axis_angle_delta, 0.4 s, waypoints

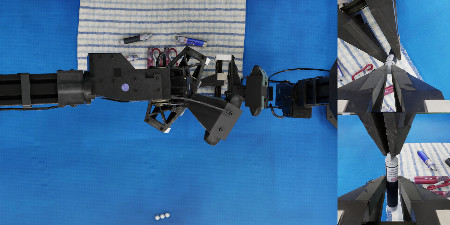R 20 -55 64, 6 100 -4, 100 -6 1, 11. L 17 -50 105, 0 -20 -98, -85 51 -10, 3. Camera -20 -14 860, 0 -1 -100, -2 -100 1

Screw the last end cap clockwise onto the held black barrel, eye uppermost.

right position: 0.0 0.1 0.3; rotation: 1.00 -0.07 0.06 0.9; gripper: 0.0
left position: 0.1 0.1 -0.4; rotation: -0.01 0.04 -1.00 19.8; gripper: 0.0
